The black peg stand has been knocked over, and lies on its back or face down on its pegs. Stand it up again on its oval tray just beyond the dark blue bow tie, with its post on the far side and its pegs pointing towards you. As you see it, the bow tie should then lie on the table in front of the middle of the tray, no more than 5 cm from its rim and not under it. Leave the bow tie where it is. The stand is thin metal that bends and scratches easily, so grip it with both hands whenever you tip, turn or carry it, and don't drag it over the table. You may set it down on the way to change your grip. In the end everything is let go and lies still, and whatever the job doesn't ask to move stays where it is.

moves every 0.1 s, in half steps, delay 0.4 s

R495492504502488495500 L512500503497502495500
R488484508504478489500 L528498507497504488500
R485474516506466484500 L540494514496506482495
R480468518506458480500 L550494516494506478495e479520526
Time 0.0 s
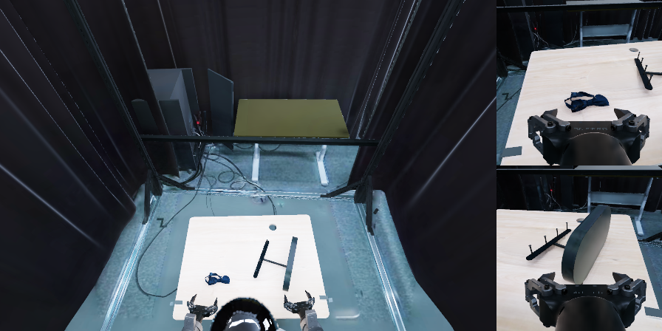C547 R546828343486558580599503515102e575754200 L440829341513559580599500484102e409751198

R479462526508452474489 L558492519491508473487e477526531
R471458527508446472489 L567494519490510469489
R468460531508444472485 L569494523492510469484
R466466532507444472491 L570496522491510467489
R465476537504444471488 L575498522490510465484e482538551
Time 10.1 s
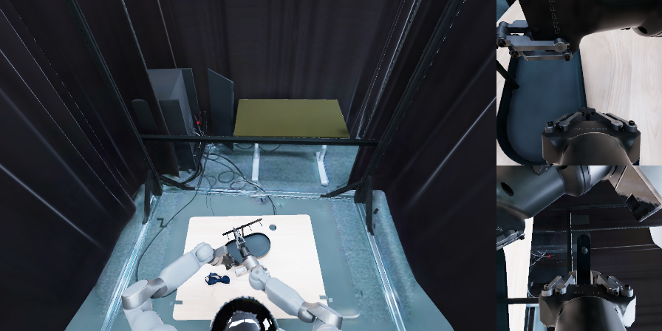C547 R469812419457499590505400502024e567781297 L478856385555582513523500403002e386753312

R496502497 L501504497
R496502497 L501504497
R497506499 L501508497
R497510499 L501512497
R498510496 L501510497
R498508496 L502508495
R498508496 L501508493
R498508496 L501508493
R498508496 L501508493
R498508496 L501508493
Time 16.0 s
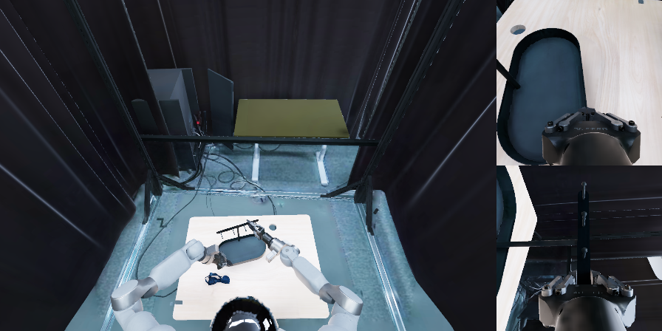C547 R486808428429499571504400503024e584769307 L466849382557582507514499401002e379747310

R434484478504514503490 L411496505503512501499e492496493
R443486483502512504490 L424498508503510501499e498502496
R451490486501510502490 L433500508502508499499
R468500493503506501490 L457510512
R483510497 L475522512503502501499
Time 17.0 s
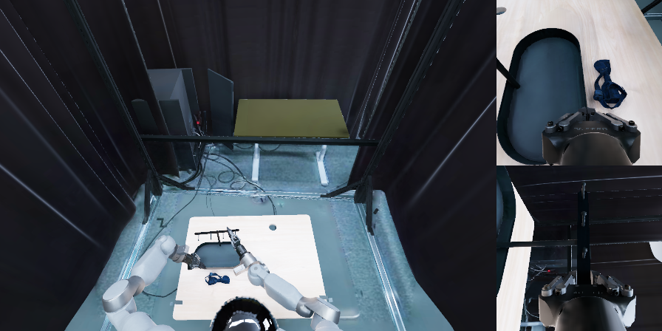C547 R460811419447499584505400502024e566780301 L430853379557582494492499400002e375743309

R499486503 L498494510
R499488503 L499496507
R499490503 L499496507
R499492503 L500496504
R499494503
R498496501
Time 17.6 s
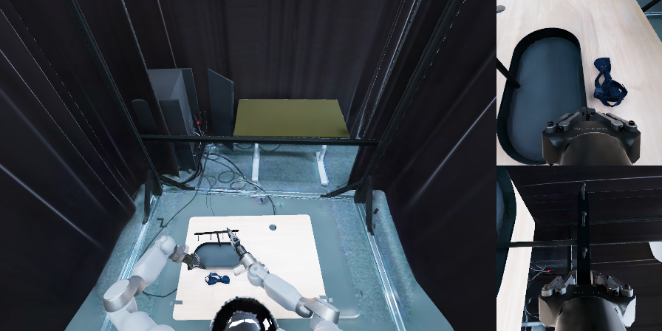C547 R460811419446499584505400502024e565780301 L430853380557582494491499400002e375743309

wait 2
R500510500 L500512500
R500522500 L500524500
R500528500 L501528497
R499528498 L500526496
R501518497 L499518494
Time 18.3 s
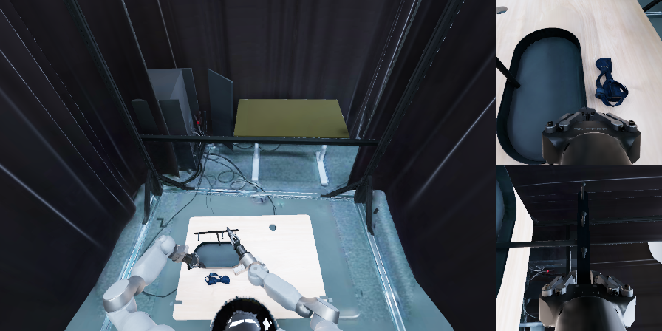C547 R460811420446498584506400501024e565780301 L430853381557582495492500400002e376743309

R501512497 L501510493
R500510496 L500508491
R500510496 L500508491
R500510496 L500508491
R500510496 L500508491
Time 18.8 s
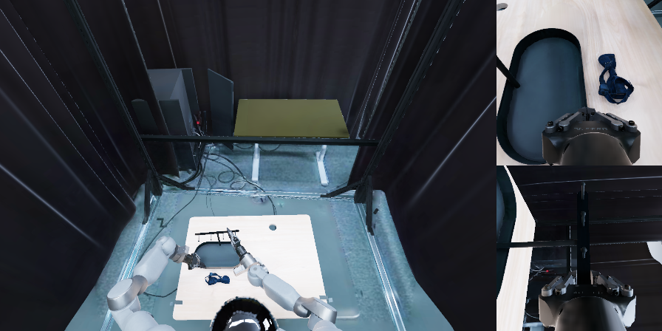C547 R460814420447497584506400500024e563780301 L430856382557582496492500400002e378745310

R498510496 L500508491
R498508496 L500508491
R498508496 L500508491
R498506496 L500508491
R498506496 L500508491
R498506496 L500508491
R498506496 L500508491
R498506496 L500508491
R499506498 L500508491
R499502498498500501533 L500504496498500501529
R500500500500500500533 L500500500498500501529
R500498500500500500528 L502498499498500501523
R503492505501502502510 L505496502500500500507
R514492489 L501478502
R526492472 L492458502
R545496451e559498471 L486434502
R551496440e569496464 L487420500
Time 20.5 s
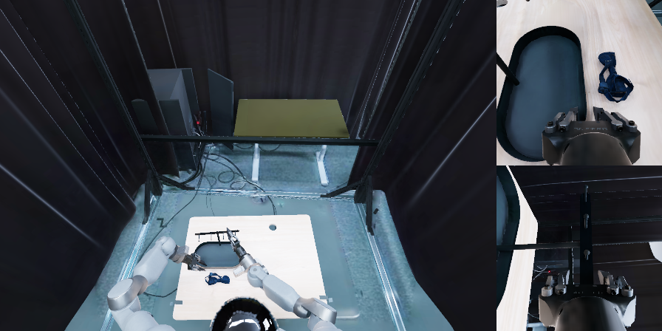C547 R459815419446499584506400502054e564780300 L429857382557582496493499400029e377744310

R555494438 L491422491
R557492444 L494428483
R554492456 L501442475
R548494466 L503452474
R529492486 L509472482
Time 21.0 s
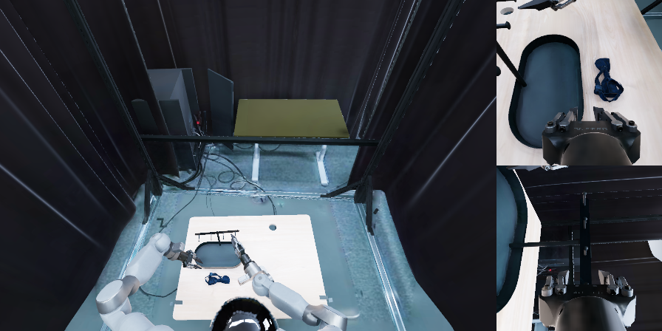C547 R468816406447499585506400502055e574780293 L424843381556583496494499400029e370738306

R516492501 L510490493
R508488507 L510496497
R508490507 L508496498
R509492509 L506496499
R509492509 L506498499
